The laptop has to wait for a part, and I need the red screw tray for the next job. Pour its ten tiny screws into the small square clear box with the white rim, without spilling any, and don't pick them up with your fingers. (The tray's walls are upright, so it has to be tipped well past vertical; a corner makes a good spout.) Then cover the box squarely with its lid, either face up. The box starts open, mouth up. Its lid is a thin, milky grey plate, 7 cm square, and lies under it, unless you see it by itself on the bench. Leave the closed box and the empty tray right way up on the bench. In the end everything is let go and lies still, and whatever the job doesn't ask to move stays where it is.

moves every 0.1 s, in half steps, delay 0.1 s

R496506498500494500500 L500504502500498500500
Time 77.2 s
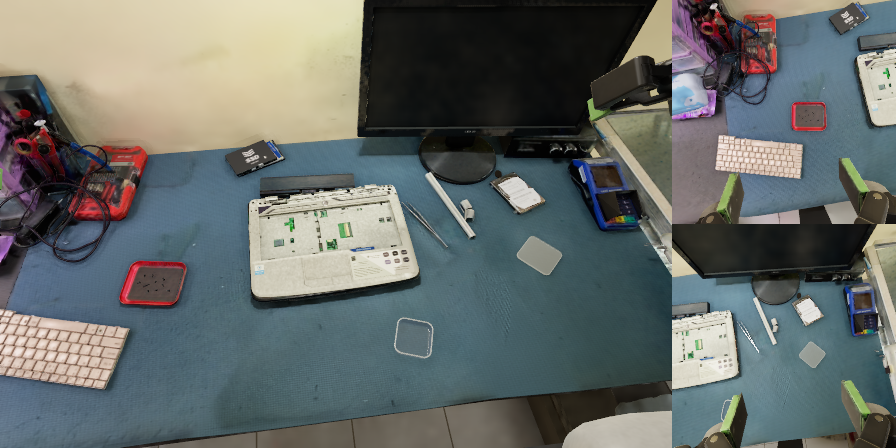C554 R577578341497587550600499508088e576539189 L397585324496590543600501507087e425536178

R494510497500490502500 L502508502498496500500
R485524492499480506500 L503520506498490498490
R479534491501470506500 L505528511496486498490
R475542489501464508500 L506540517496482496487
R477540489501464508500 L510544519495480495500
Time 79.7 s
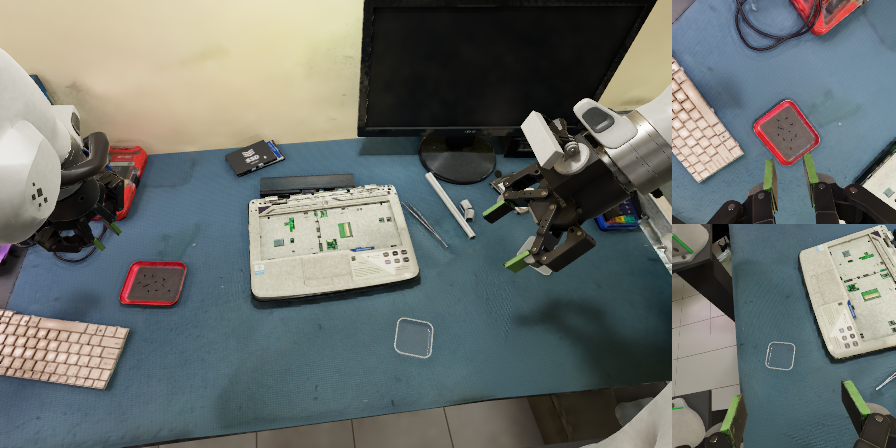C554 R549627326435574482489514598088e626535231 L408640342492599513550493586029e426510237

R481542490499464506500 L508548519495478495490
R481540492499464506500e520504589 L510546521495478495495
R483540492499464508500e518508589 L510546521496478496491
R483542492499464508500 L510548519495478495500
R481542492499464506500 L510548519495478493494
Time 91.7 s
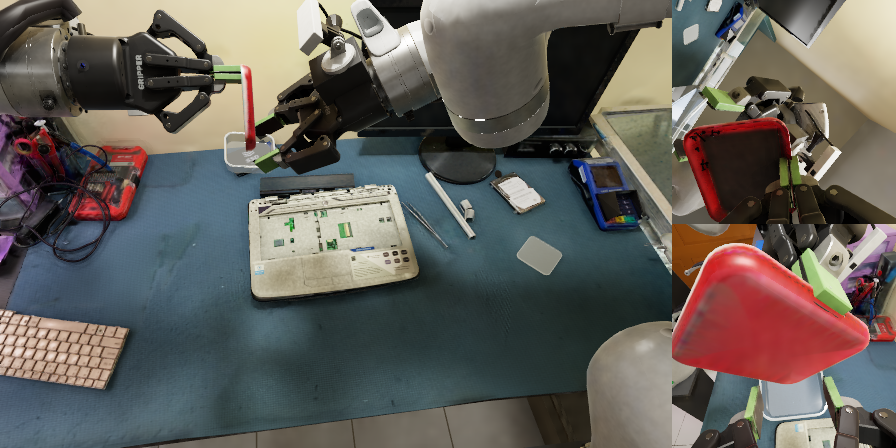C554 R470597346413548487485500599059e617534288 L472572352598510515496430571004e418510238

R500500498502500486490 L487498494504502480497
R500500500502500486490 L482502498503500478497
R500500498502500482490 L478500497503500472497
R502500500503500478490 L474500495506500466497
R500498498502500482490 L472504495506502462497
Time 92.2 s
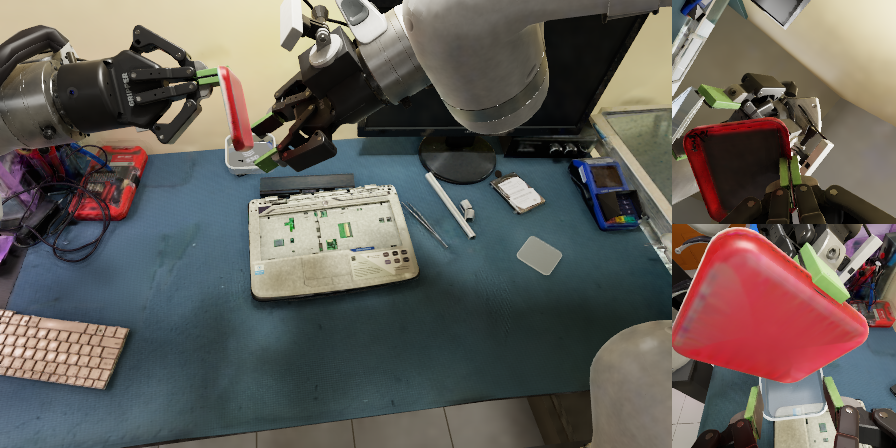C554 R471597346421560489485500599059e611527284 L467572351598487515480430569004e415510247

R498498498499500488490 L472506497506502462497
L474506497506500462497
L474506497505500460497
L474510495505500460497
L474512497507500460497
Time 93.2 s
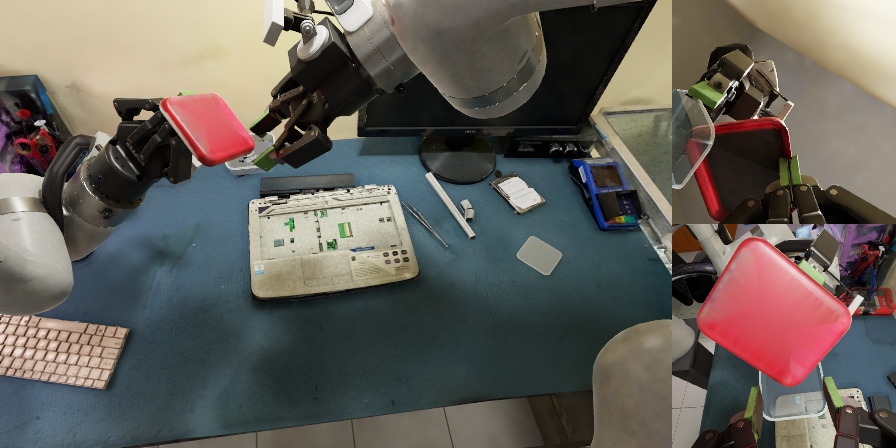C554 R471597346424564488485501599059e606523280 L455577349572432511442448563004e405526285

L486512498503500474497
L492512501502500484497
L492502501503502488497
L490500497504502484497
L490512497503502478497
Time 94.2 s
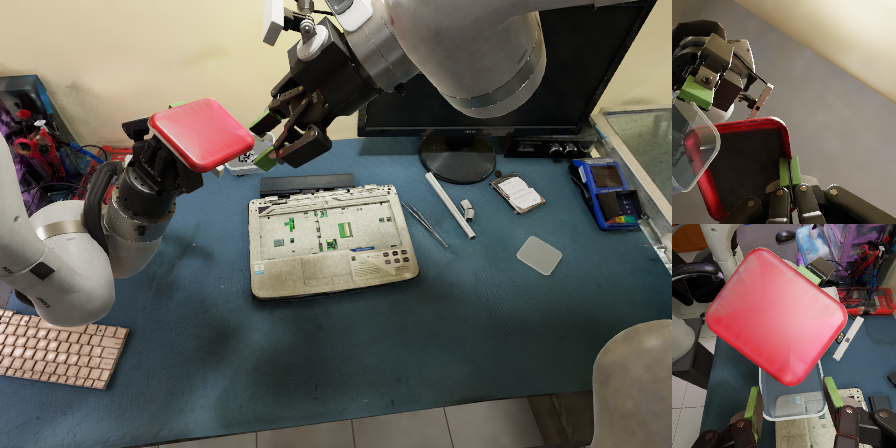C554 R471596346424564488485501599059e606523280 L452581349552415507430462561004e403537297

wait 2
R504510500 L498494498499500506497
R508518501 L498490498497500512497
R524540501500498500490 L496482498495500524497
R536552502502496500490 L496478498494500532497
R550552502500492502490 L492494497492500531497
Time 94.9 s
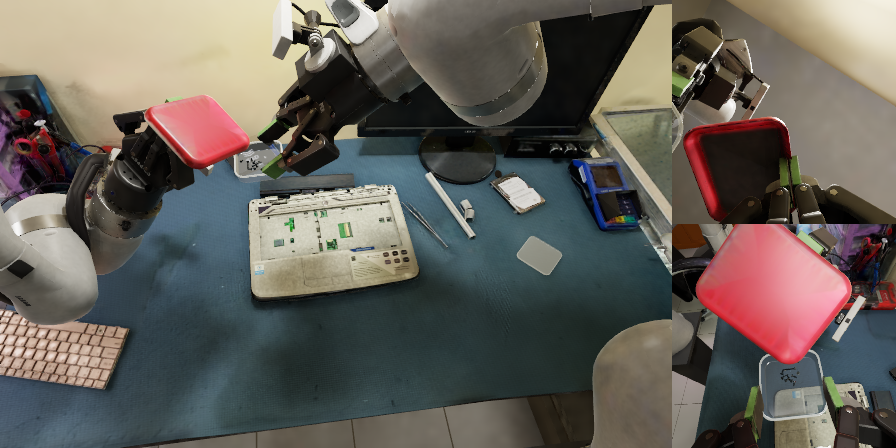C554 R475604346425565487484500599059e608524281 L451578349564424510436454562004e403532292

R556542501500490502490 L490510497491498527497
R559536499500490500490 L492524499491498521497
R559536497500490500490 L492526501491498521497
R559536495500488500490 L490528501489498523497
R561536497500488502490 L486532496489498523497
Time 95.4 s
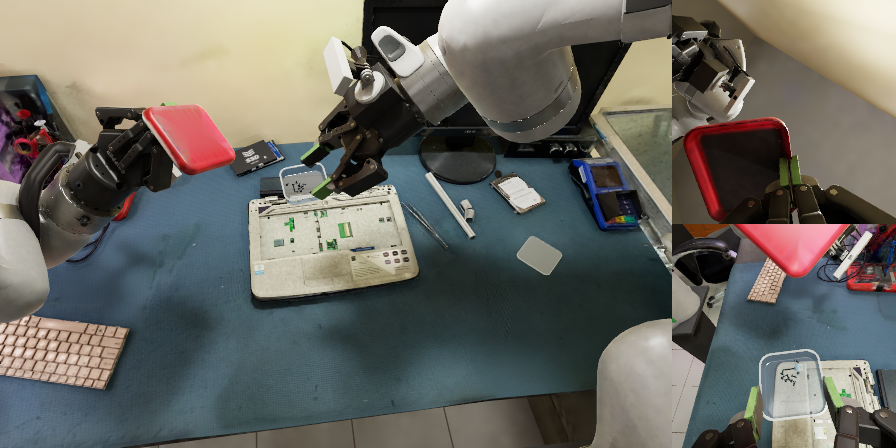C554 R490614346426564480475500597059e615528280 L449584350579441517446447565004e403524282

R538522498500492500490 L493518495494500513497
R536524498500492500490 L494518499494500515497
R547532497500490500490 L494528501490498519497
R566542500500488500490 L486532500489496525497
R542522499500492502490 L492516497494498513497
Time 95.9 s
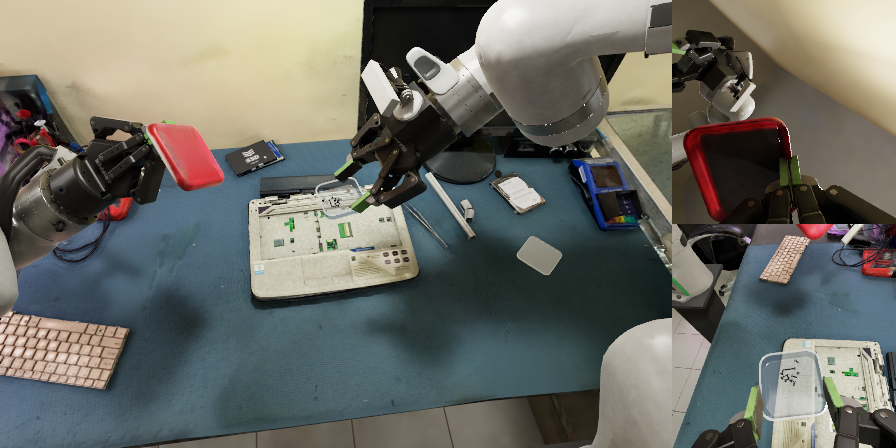C554 R504622346428564474466500594059e619531279 L446590350587457523454444569004e403521276

R534520498500492500490 L494520497494500513497
R544532499500488498490 L492528499492498517497
R566542500500488500490 L486534500489498525497
R542524501500492502490e522520501 L492514497492498515497
R537522496500492500490 L494518499494498515497
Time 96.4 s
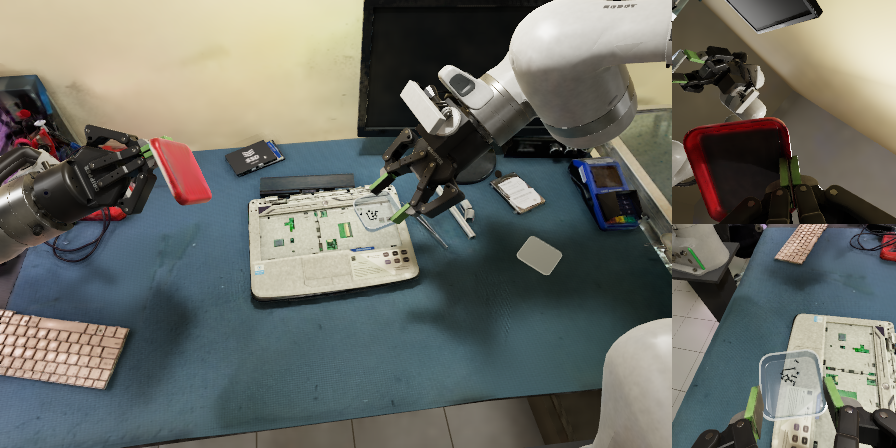C554 R516628346430564469459500591059e623534278 L444596350592472527461442572004e404518271

R547532497500490498490 L492530501492498517497
R564540499500488500490 L486534500489498523497
R540526501500492500490 L492516497494500513497
R536524498500492500490 L494518497494498515497
R545532497500488500490 L492528499490498519497
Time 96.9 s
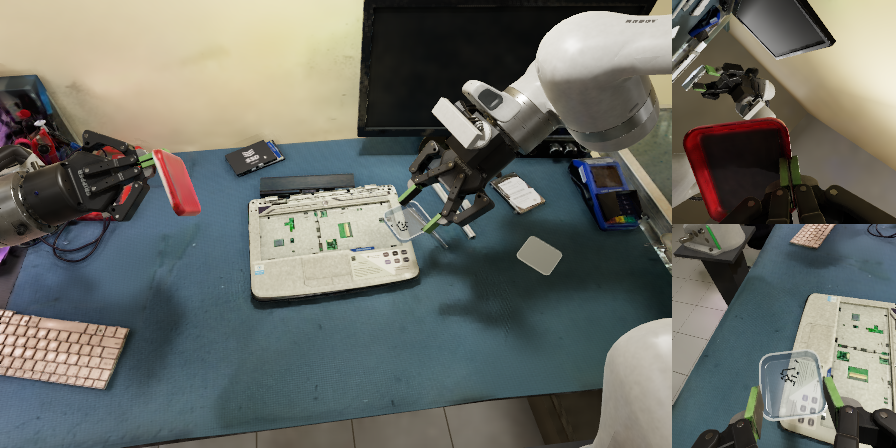C554 R527635345433565463452500588059e627537278 L442603350594487530468442575004e405515265

R565542497498488500490 L486532500489498523497
R540526503498492500490 L492516497494500513497
R534526500500492500490e517524508 L494522499492498513497
R544534499500488500490e519526510 L492528501490498519497
R565542497500488500490 L486530500489498525497
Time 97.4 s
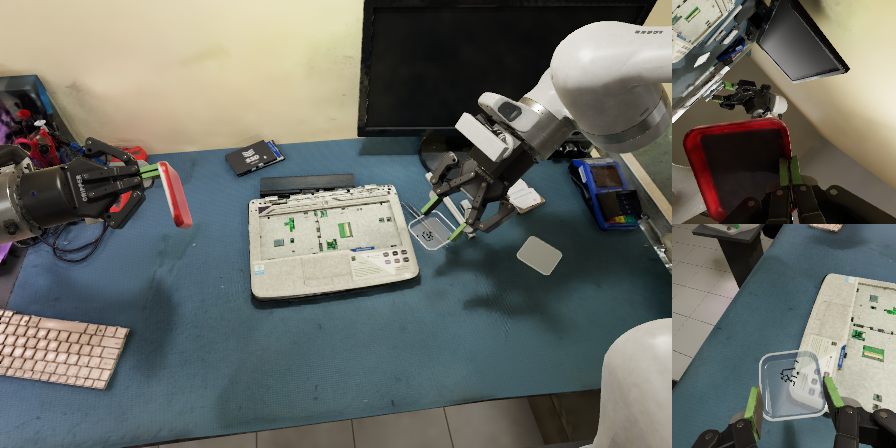C554 R540643345437564457444500583059e629540280 L439611351594506533476444579004e406514261

R542526501500492500490 L492516499494498515497
R534524500500492498490 L494522497494498513497
R545534497500488500490 L492530499492498517497
R567544498498488500490 L488532501489498523497
R540528501498492502490 L492514499494500515497
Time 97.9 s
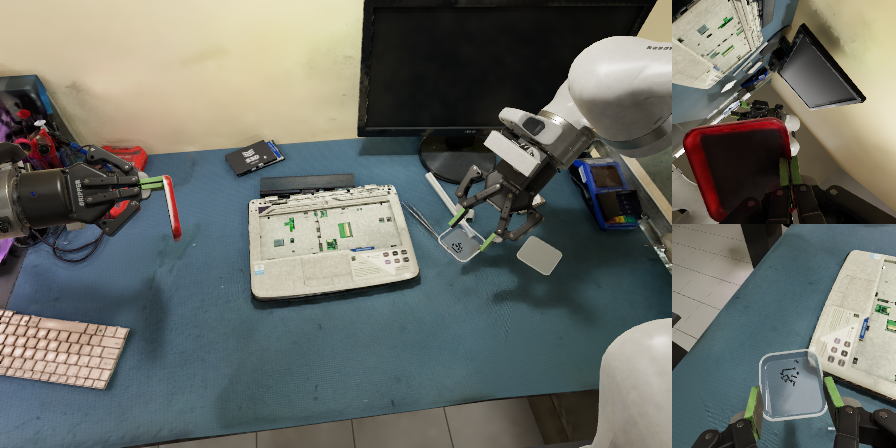C554 R554651345440564452437500578059e632545281 L436618351591524533484447583003e408512257

R534526500500492500490e515528508 L492518499494498515497
R544534499500488498490e515530510 L488528501490498519497
R565544497500488500490 L488534501489498523497
R540528501498492502490 L494518499494500513497
R534530500498492500490 L492522499492498515497
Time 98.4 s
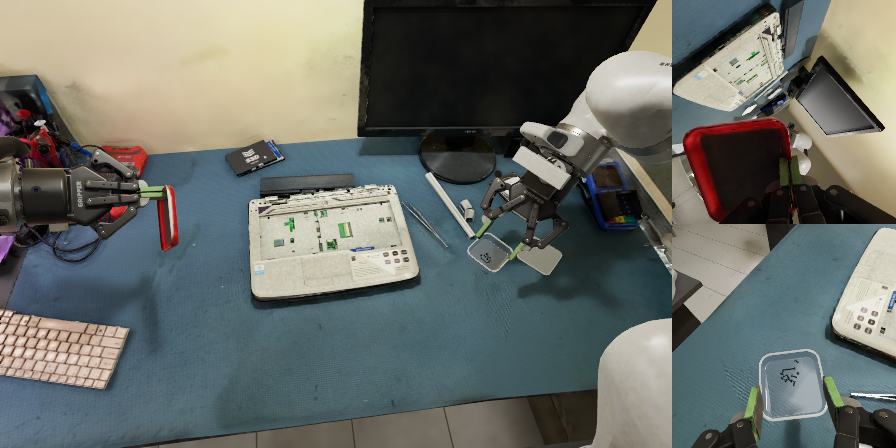C554 R566658345443563447432499573059e635551283 L433624351586539533490450586003e410511253

R542538499500488498490 L488530499489498523497
R553546498500490498490 L488532501489498525497
R534552498500494500490 L486536500489496527497
R520560498 L478548499486496533497
R506562501e514548520 L480548500484496536497
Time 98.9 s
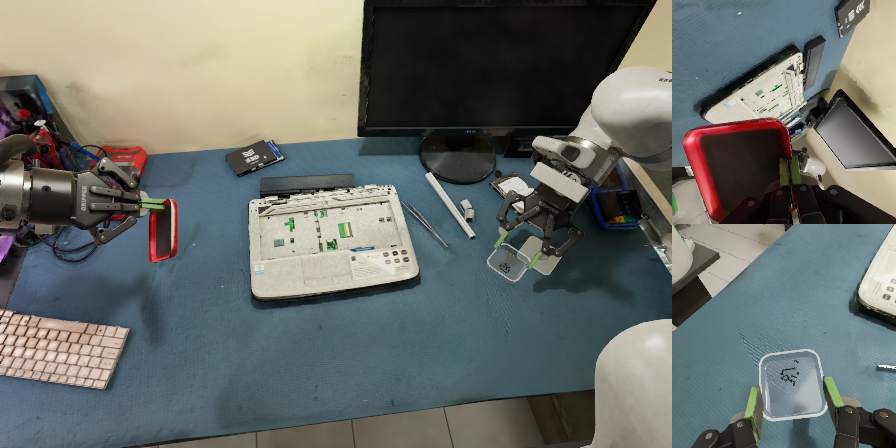C554 R575668344448564444427500568059e637557285 L429634351573561530498458591003e412511252

R500552502e512544516 L482546500484496534497
R498530500 L478550499484496534497
R500516500 L478552499484496534497
R498508500500498500514 L477552503482496534497
R498508500 L477548503484496534497
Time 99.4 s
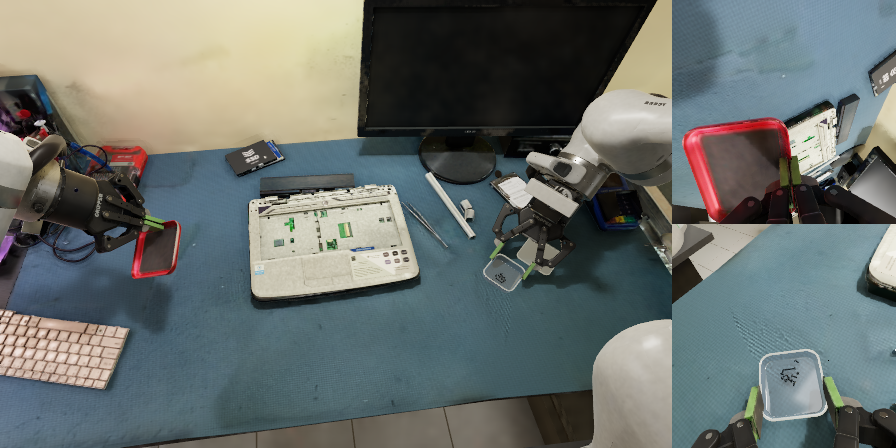C554 R576674345447564444427500568059e638562288 L424647351549584521505473596004e414511255

R498506498498498500521 L477548503484496536497
R498504498500498500515 L477550503484496536497
R496496498500498500506 L477550503484496536497
R498488498 L473550505484496534497
R502472500502500496500 L475548503484496534497
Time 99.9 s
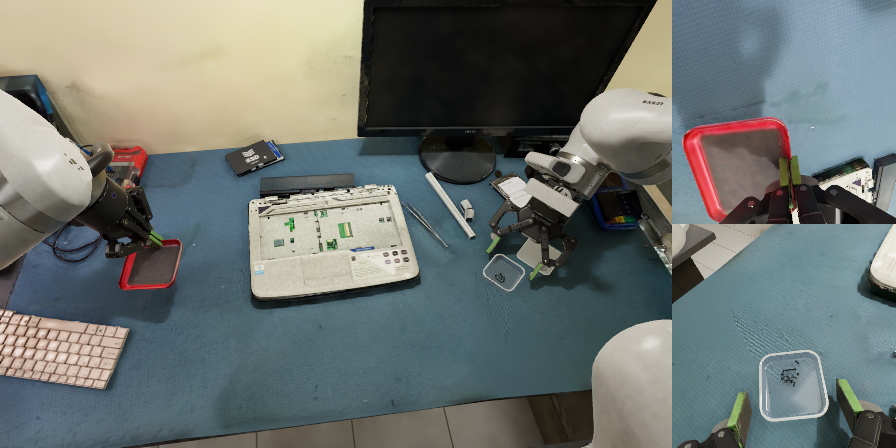C554 R576674345448564443426499567080e638560287 L418660351520598509507489599004e416514265

R506462501505500493500 L475548503484496534497
R514472504514500485500 L481550506489496527497
R519492506522500480500 L485552506494498517497
R525506507527500475500 L492548503497500508497
R526508505527500475500 L496540504
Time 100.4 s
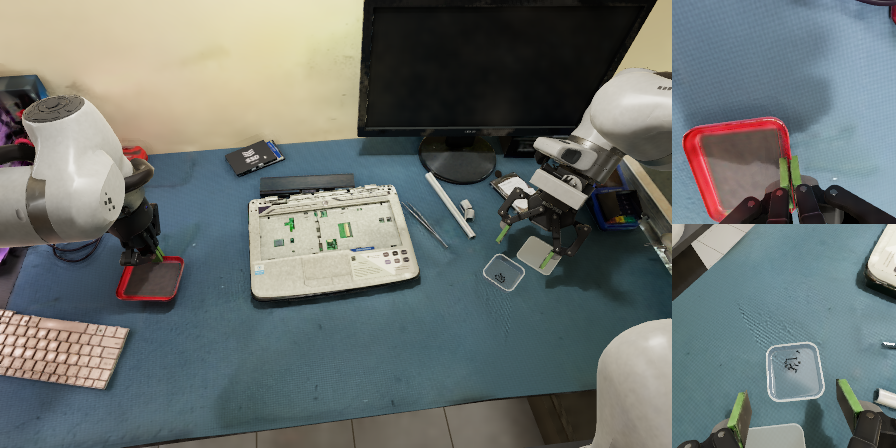C554 R581668347458578454426500567080e635551281 L414673351500600500506500600004e417519276

R527508509527500475500e490460461 L499522506
R525510509527502475500e488464462 L500512504
R527510511529502475500
R527508509529500475500
R525506509525500475500
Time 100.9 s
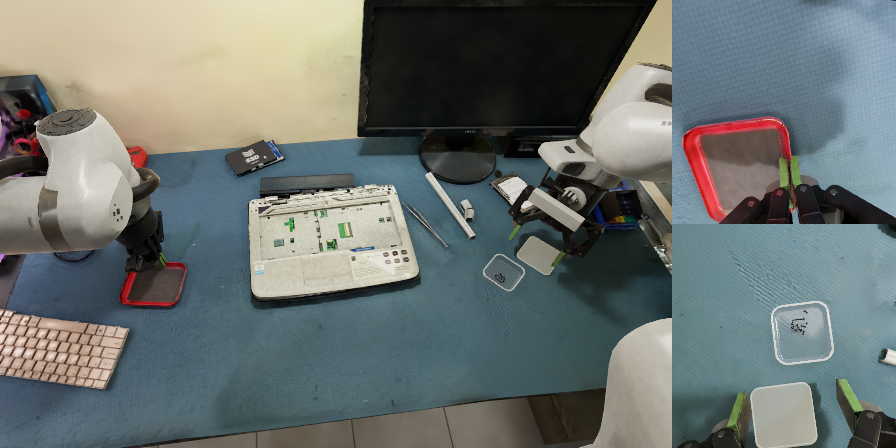C554 R589670351478595476427500568080e631540273 L414676351500600500506500600004e418521280

R521506509523500478500
R515506506518500484500
R512504503514500487500
R511504505514500487500
R511504507514500487500
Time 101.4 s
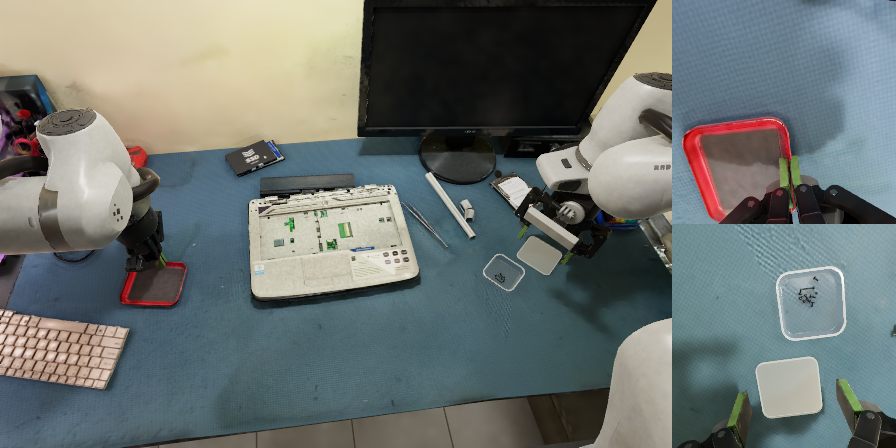C554 R593671353492599491427500568080e624532270 L414676352500600500506500600004e418521280

R510506503511500489500e486488498
R510506503511500491500
R507504505511500493500
R504504500507500495500
hold
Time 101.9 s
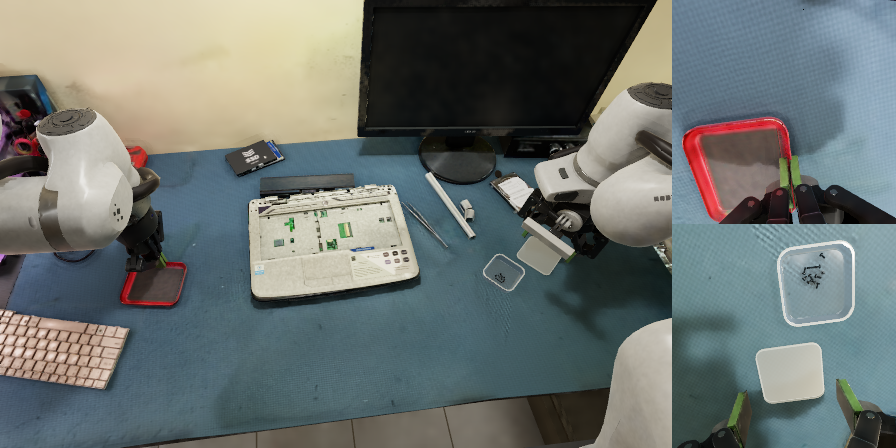C554 R596671354500600500427500568080e621529270 L414676352500600500506500600004e418521280

hold
hold
hold
hold
hold
hold
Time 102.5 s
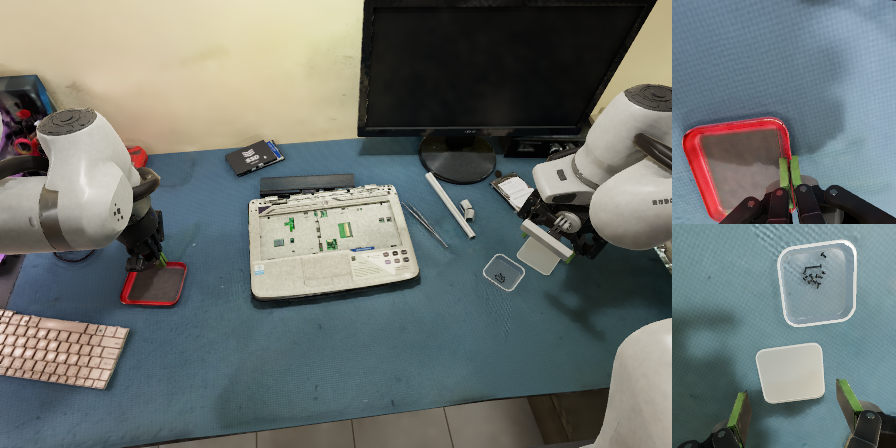C554 R596672354500600500427500568080e620529271 L414676352500600500506500600004e418521280

hold
R498506500 L498500500500500500514
R498512500 L498498500500500500509
R498524500 L500498500500500500508
R502532502
R502530502 L502490500
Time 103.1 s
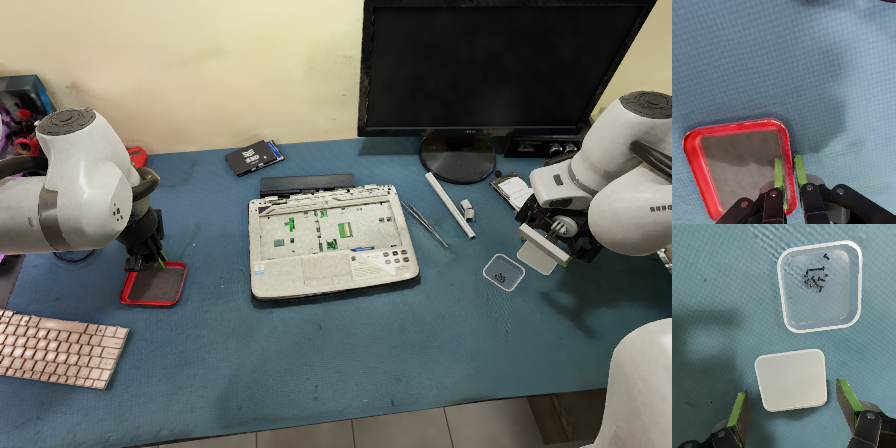C554 R595676354500600500427500568080e621530272 L414676352500600500506500600012e417521279

R502522504 L500482500
R502512502 L492456497
R500506502 L487438494
R500502502500498500491 L477428491500500500540
R502500502500498500491 L471432489500500500540
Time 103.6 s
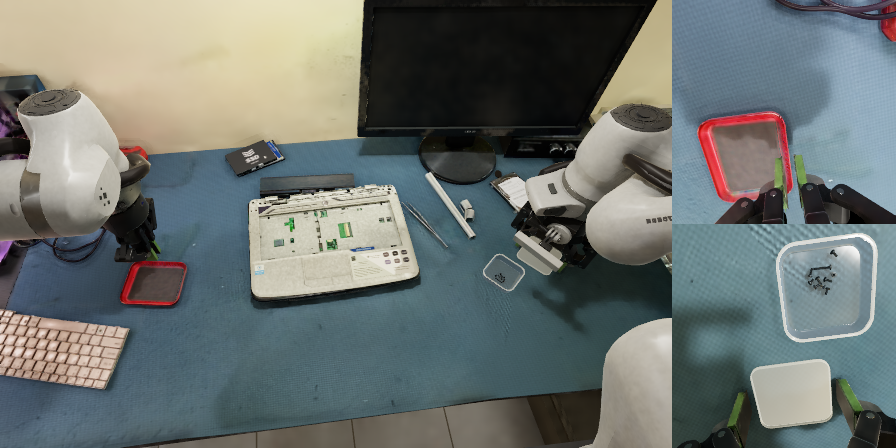C554 R595679354500600500426500568078e623533275 L412665352500600501505499600014e417517271

R502500500500500500493 L467436490500500500540
R502500500500500500494 L469434490498500502540
R500498500500500500494 L471434491498502502540
R500498500500500502495 L471438493498500502540
R500494498498500502489e503500492 L475450493500500500537
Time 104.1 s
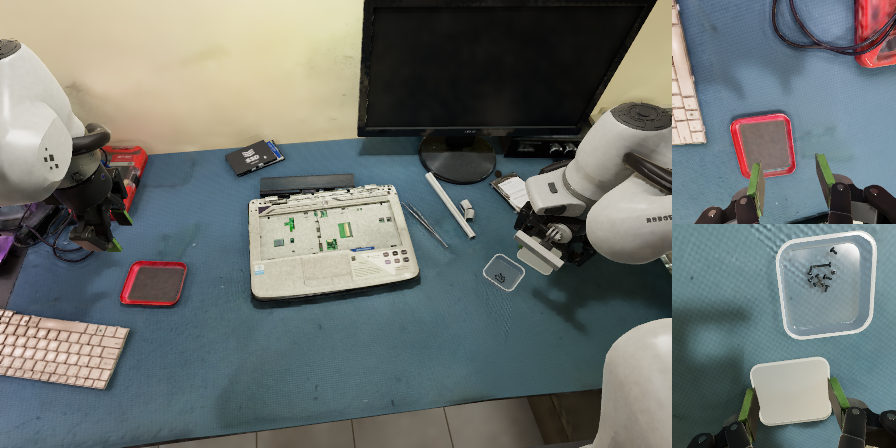C554 R596679354500600500426500568067e623533275 L404648351500600500505500600060e415512258

R500494500500500500489 L481462494500500500528
R500488500500500500460 L491482495500500500518
R500486498500500500460 L494494497498502502509
R495472493500500500460
R489462491
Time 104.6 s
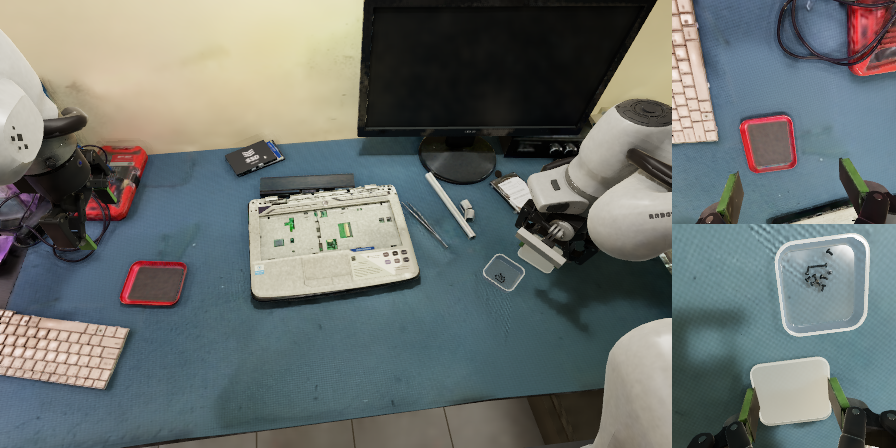C554 R595676354499600501426499568067e622531273 L402644350500600500506500600088e414511253

R466464478
R447472468
R461488475
R468492482e489490495
R468496482
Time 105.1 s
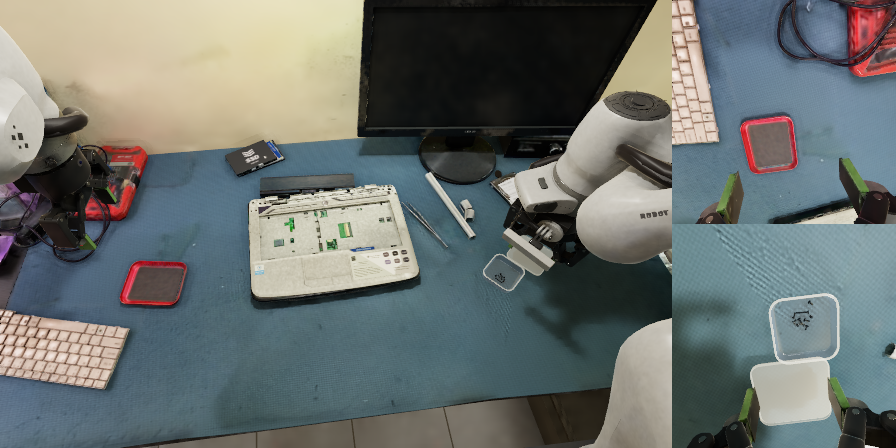C554 R586671350500600500426500568067e616526270 L402644350500600500506500600088e414511253

R457496475
R470496480
R483496490
R485500490
R485502490
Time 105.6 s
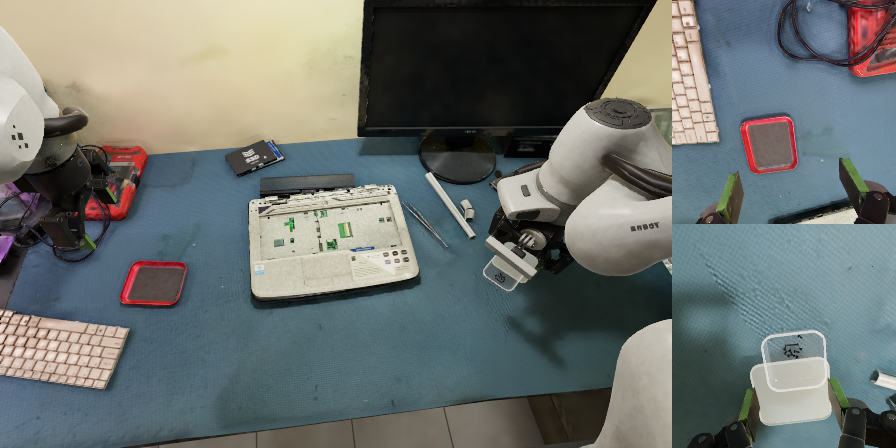C554 R579670346499600500426499568067e615524270 L401643350500600500506500600088e414511253

R485502490
R487502492
R489500493
R489502493
R495504495e504504502
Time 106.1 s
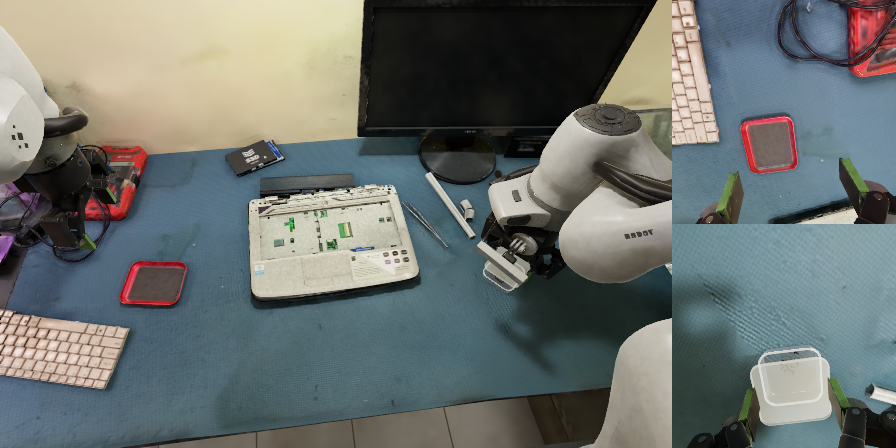C554 R575671344499600500426499568067e614524271 L401643350500600500506500600088e414511253

R498506498e507506505
R500506498
hold
hold
hold
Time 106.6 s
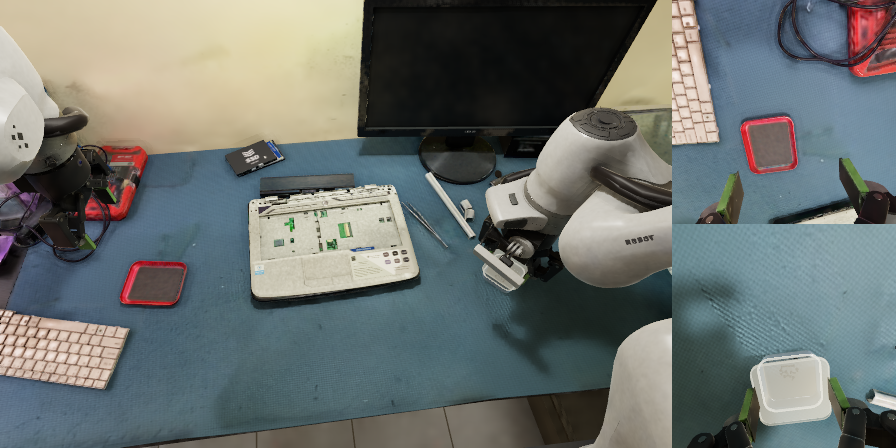C554 R574672343499600500426499568067e615525271 L401643350500600500506500600088e414511253

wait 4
R500502500
R502508500500502500490
R504512500
R502512502
R498512502
R498508502
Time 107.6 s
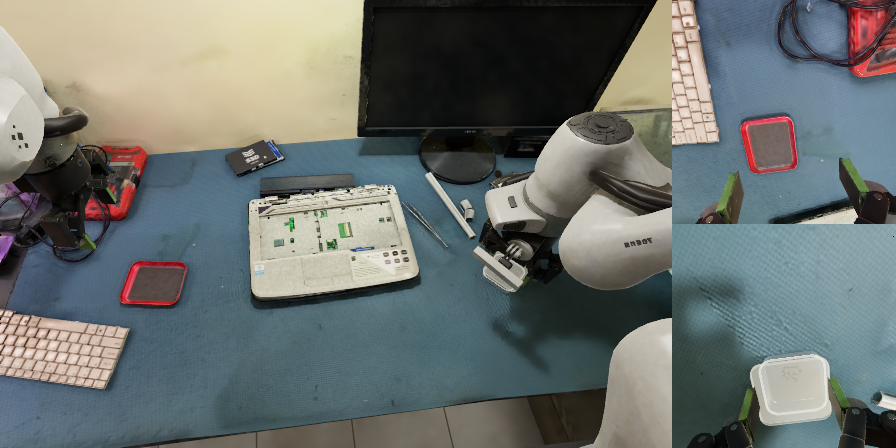C554 R575674343500600500427500568067e615525273 L401643350500600500506500600088e414511253

R498506502
hold
hold
hold
hold
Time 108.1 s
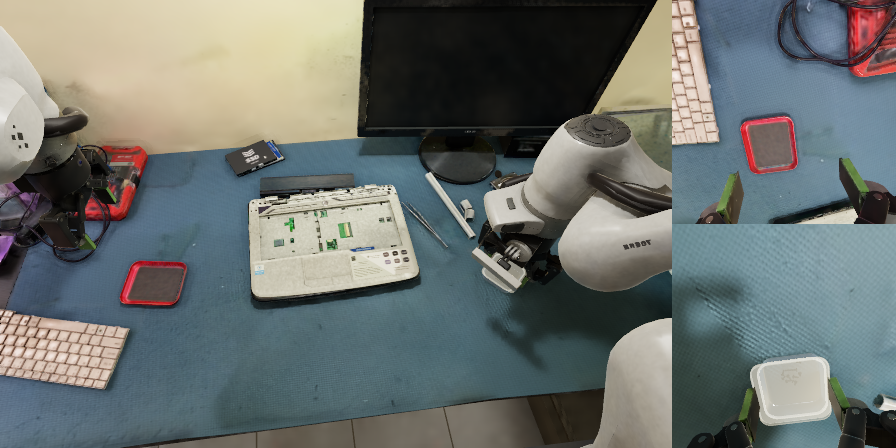C554 R575675343500600500427500568067e615526274 L401643350500600500506500600088e414511253

hold
hold
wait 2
R500500500498502500514
R500498500498502500512
R500498500500500500512
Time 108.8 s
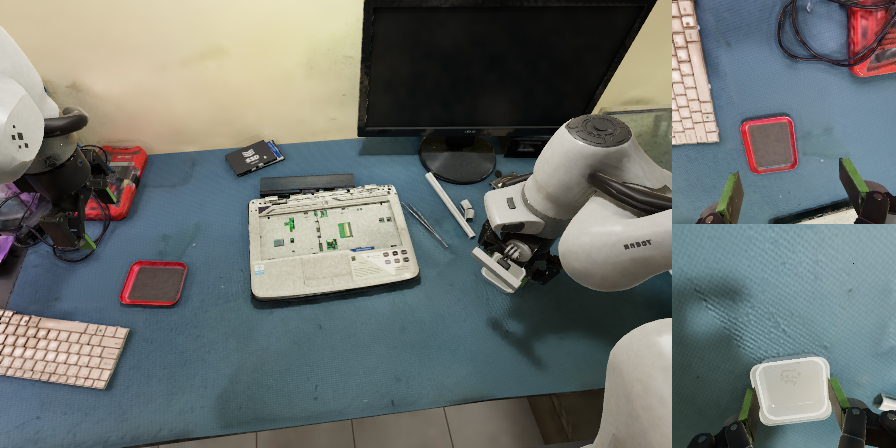C554 R575675343500600500428500569073e615526274 L401643350500600500506500600088e414511253

R500498500500500500506
R500492498
R500488498
R502470498500500498505
R504458500500500498505
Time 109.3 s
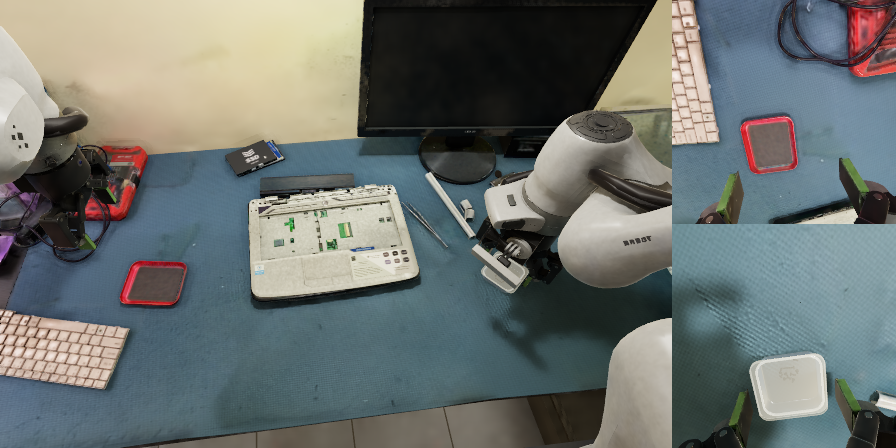C554 R575672344500600500428500569080e615525270 L401643350500600500506500600088e414511253

R509436505500500500506
R511426507e517496425
R515418510
R513422510
R507444507
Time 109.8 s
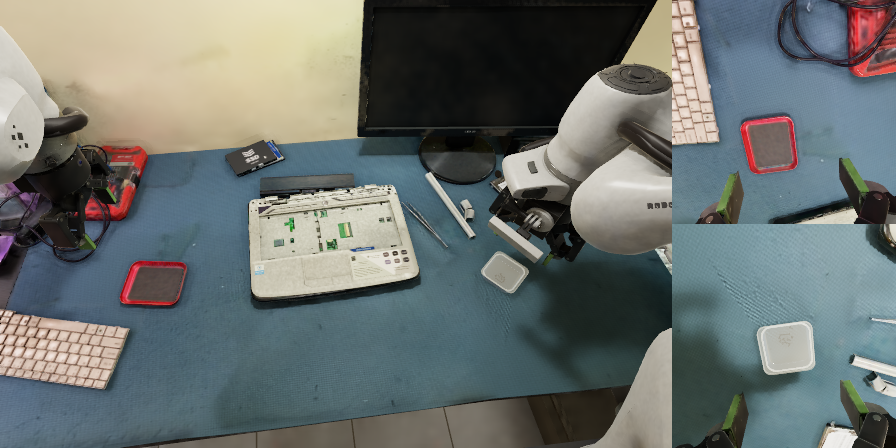C554 R578654347499600501428499569086e617524257 L401643350500600500506500600088e414511253

R504466504
R500488500
R500494500
hold
hold
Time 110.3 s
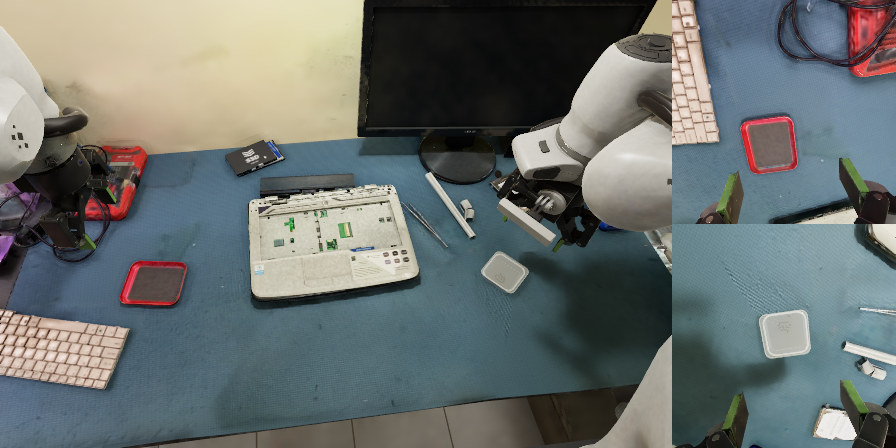C554 R578650347500600500428500569086e619525252 L401643350500600500506500600088e414511253

hold
hold
hold
hold
hold
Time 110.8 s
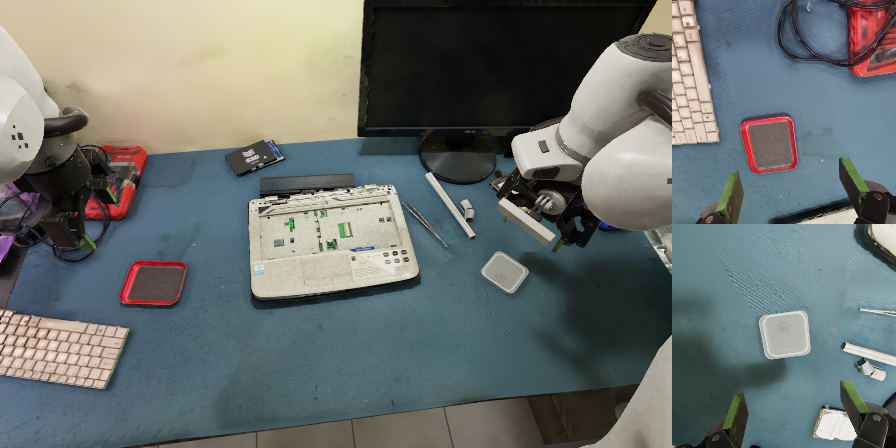C554 R578650347500600500428500569086e619525252 L401643350500600500506500600088e414511253

hold
hold
hold
hold
hold
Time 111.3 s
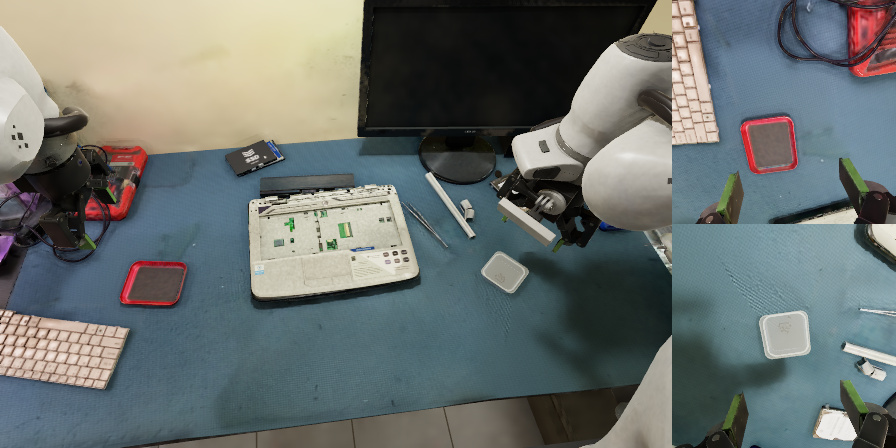C554 R578650347500600500428500569086e619525252 L401643350500600500506500600088e414511253

done
